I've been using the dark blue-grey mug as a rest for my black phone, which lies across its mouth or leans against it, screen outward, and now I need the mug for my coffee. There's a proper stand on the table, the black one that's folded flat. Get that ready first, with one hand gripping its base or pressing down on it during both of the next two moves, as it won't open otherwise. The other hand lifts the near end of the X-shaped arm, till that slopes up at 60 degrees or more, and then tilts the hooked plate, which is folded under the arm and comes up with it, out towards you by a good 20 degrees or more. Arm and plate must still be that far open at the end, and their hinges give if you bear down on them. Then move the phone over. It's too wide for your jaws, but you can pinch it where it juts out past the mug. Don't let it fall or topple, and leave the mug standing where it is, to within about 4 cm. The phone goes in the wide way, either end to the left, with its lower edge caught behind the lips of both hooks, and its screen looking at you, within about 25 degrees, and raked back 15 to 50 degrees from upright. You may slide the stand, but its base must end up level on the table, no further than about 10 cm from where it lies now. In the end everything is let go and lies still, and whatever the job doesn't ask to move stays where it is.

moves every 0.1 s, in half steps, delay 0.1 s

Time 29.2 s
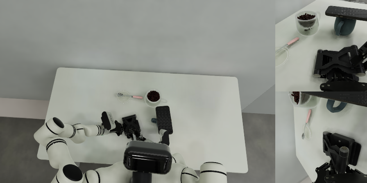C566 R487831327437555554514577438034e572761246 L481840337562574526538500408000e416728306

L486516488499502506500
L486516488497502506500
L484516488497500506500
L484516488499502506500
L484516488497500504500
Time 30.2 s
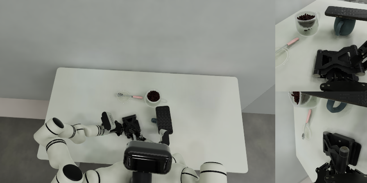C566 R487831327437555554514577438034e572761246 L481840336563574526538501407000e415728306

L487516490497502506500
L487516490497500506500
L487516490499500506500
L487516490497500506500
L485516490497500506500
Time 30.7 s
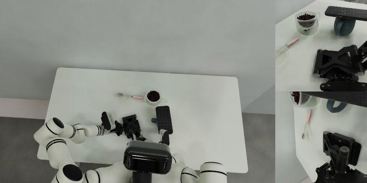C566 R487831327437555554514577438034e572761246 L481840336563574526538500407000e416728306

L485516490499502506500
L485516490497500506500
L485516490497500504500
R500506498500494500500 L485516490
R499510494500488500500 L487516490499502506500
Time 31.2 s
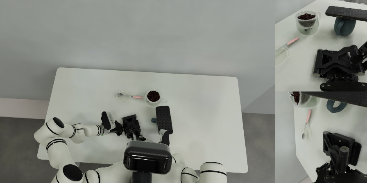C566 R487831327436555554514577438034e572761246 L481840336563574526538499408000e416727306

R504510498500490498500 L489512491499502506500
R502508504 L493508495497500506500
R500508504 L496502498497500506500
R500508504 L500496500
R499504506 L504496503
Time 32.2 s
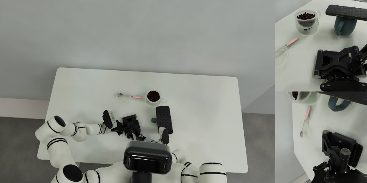C566 R486833328434556550518577438034e576762253 L482840337561575524537500407000e417726308

R497488504 L483516492
R497480508 L483516492
R494464517 L483516492
R493452525496502500500 L483516492
R488444538496502500500 L483516492
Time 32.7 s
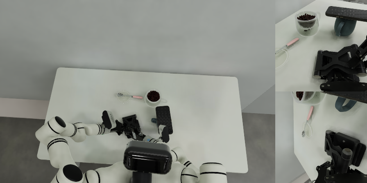C566 R486829330434557549519575437034e574762253 L482840337563574525537500407000e417727307

R485444544496502500500e495504539 L483516492
R480446551496500500500e502502562 L483516492
R480450555498496496500 L483516492
R482462555 L483516492
R478468551498498500500e501492574 L483516492
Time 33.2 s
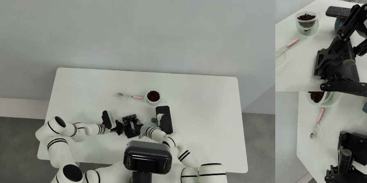C566 R484818341436562546519570432034e571763262 L482840337563574525537500407000e417727307

R483480540496500498500e511488575 L483516492
R488482538 L483516492
R491488529502498498500 L483516490
R495492523e511486541 L483516490
R497494512e514488529 L483516492
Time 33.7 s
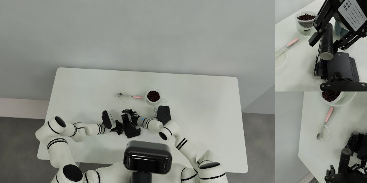C566 R480815349436564543520568429034e572761274 L482840337563574525537500407000e417727307

R499494510 L483516492
R524476485502498500500 L489512493
R550458460504496500500 L493508495
R557478473517480490500 L498504496
R553510492529464476500 L502498498
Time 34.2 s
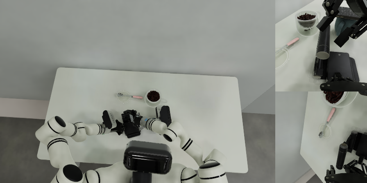C566 R485809345435563542524570433034e579758276 L482840338562575525538500407000e417727307

R545514509535460474500 L502494498
R541512509535458474500 L500492500
R542512511535458474500e552438560 L504494483
R542512515535458474500 L510498463
R540510515537458473500 L506504451
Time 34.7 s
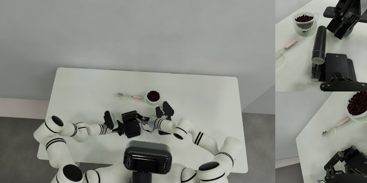C566 R494812344433565536559576473034e594746287 L484838335561575525536501407000e415726306

R540508517537458475500 L501506460
R538510514535458476500 L497508478
R541508519535458476500 L495510491
R528508519535458476500 L494510499
R523508523537458475500e490458537 L492510499
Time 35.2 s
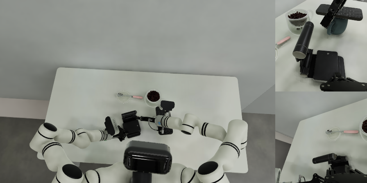C566 R502816345435569531576561523034e598731300 L485840328560576524538500407000e410729301

R504514520537456475500 L488512497
R496522521535458476500 L481516496
R484522520535456476500 L483516496
R482522518535456476500 L483516496
R482522518536456478500 L483516494
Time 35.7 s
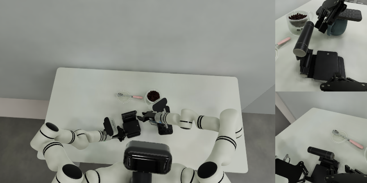C566 R503821349440574529568529568034e591725308 L485840329563574525537499407000e411730301

R484524514536456478500 L483516494
R480542515526466483500 L483516494
R475562511517476488500 L483516494
R480542504509488493500 L483516494
R486510498 L483516494
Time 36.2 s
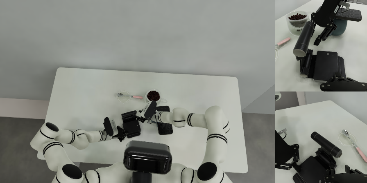C566 R500832353443577530547501588034e581728312 L485840329563574525537500407000e411730301

L483516494
L483516494
L483516494
L483516494
L483516494
L483516494
R498512500 L483516494
R494522503 L483516494
R484522498 L483516494
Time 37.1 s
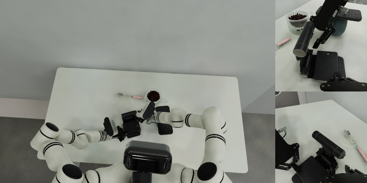C566 R499834354443577530546499589034e578730312 L485840329563574525537500407000e411730301

R477516495498498502500 L483516494
R471508491 L483516494
R469500492 L483516494
R480498482 L483516494
R493500473 L483516494
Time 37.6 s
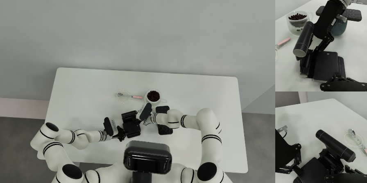C566 R494836352443577529546500589034e574733312 L485840329563574525537500407000e411730301

R502504469 L483516494
R500502470 L481516494
R499498472 L481516494
R499496472 L483516494
R499492472 L483516494
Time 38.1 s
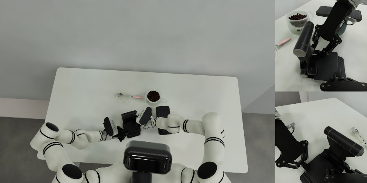C566 R495837347444577530546499589034e579736308 L485840329563574525537500407000e411730301

R501490472 L483516494
R498494480e518516480 L483516494
R496494484e515516478 L483516494
R498494480 L481516494
R497494478 L481516494
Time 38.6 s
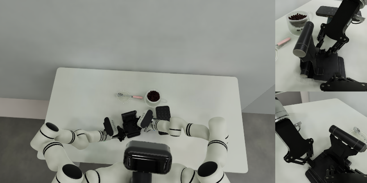C566 R496835343443577530546499589034e584739303 L485840329563574525537500407000e411730301

R499490478 L483516494
R499486476 L483516494
R498490484 L481516494
R495496493 L481516494
R493496495 L483516494
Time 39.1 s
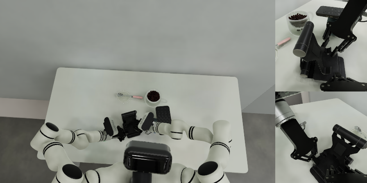C566 R497834339443577529546500589034e587740300 L485840329563574525537500407000e411730301

R493496495 L483516494
R494498497 L481516494
R494498497 L481516494
R494498497 L483516494
R494498497 L483516494
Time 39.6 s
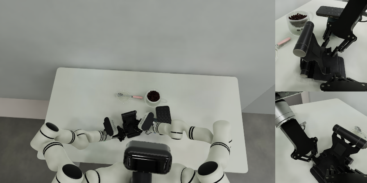C566 R497834339443577529546500589034e588740300 L485840329563574525537500407000e411730301

R494498497 L481516494
R502496500 L481516494499500506538
R508494503 L483516494499500506538
R533464508 L485514494497498506532
R500500500500500500500 L500500500500500500512
R500500500500500500500 L500500500
R497494490 L490508499
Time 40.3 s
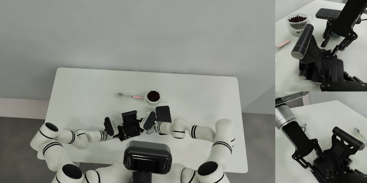C566 R497831338441576528545502589034e590738301 L486838328564573525537499407037e410730301

R511494507 L490508501
R511504511 L492508499
R509502509 L492508499
R509502507 L492508499
R509502507 L492508499
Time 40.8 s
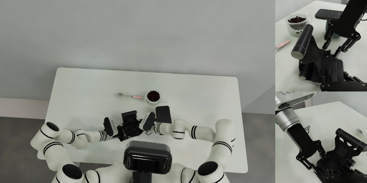C566 R497830337440576527544503590034e590738301 L486838329565572525536500407038e411730302

R507502505 L492508499
R505502505 L492508499
R504500503 L492508499
L492508499
L492508499
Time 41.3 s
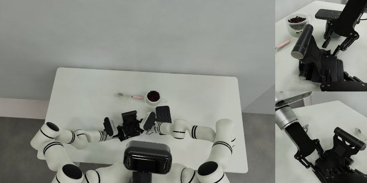C566 R498830338441576528545502589034e590737301 L486838329565572525536500407038e411730302

L492508499
L492508499
R504494498 L494506499
R509486495 L496502500
R537464493 L491496491
R561444491 L486488482
R579442506 L496466468491490493500
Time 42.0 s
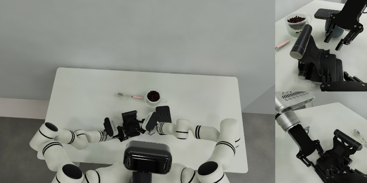C566 R502825336440576527544503590034e595733301 L486838327564573525536500407038e410729301

R585448520 L505450459482482484500
R588450528 L514458466471474475500
R586448530 L520470483466468468500
R590458531 L534470496467470464500
R591466535 L539470491467470464500
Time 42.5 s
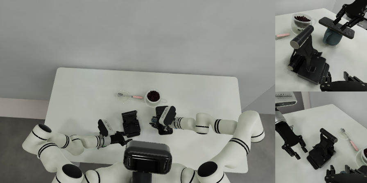C566 R522813339441576526545504589034e606712301 L489829319573565523553469421038e405727299

R593474539 L539470489467470464500
R594480529 L534474484465468462500
R604496514503494496500 L543480489465468464500
R604502510 L553484492463466464500
R601504504 L562486497463466462500
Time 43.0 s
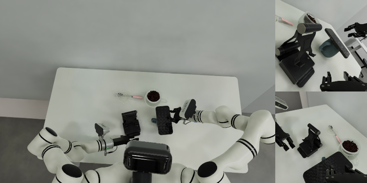C566 R545807346441576528544502590034e611700297 L498822317584547528555430454038e409734296

R601506504e525514461 L564488496463466462500
R563504500e520516469 L566488496463466462500
R527510491 L566488496463466462500
R501502492 L574498513465468464500
L582506526465468464500
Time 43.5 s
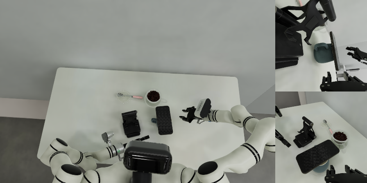C566 R561808347441576528545502589034e615702291 L514820318585531542535406498038e417747288

L556502517481482478500
Re505508491 L526498499495496493500
Re505508491
R501504494
R498502498
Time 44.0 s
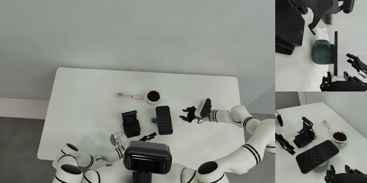C566 R561808346441576528545502589034e616702290 L523821320584525548522403512038e426754285

R496498502
hold
hold
hold
hold
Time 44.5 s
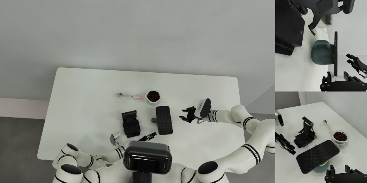C566 R560808346441576528545502589034e616703290 L522821321584525548522403512038e427754285

L519498510
L536498518502500498500
L542496515
L536500512
L527504509
